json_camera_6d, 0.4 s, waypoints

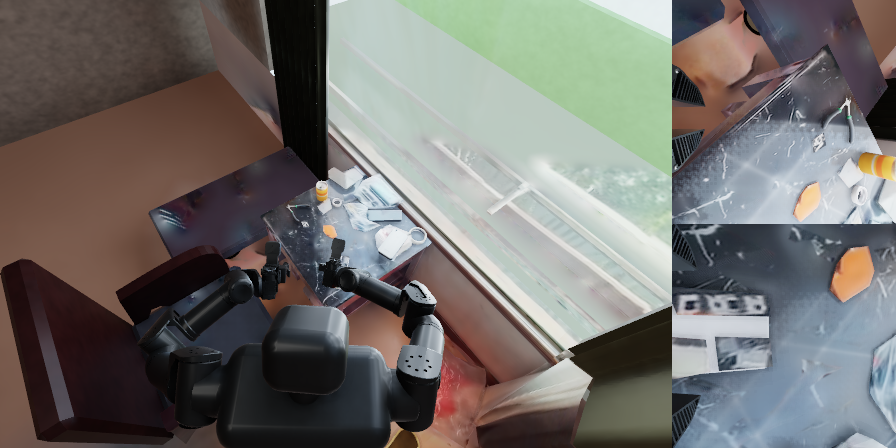R 8 187 1458, 8 6 100, 98 18 -9, 91. L -212 160 1343, 2 -12 99, 100 8 -1, 19. Camera 1354, 3 -54 -84
{"right": {"position": [0.008, 0.187, 1.458], "rotation": [0.186, -0.982, 0.041, 0.979, 0.182, -0.091], "gripper": 0.091}, "left": {"position": [-0.212, 0.160, 1.343], "rotation": [0.074, -0.990, -0.122, 0.997, 0.076, -0.013], "gripper": 0.019}}

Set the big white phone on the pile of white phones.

{"right": {"position": [0.006, 0.199, 1.476], "rotation": [0.188, -0.981, 0.038, 0.979, 0.184, -0.090], "gripper": 0.091}, "left": {"position": [-0.212, 0.160, 1.343], "rotation": [0.074, -0.990, -0.123, 0.997, 0.076, -0.012], "gripper": 0.019}}
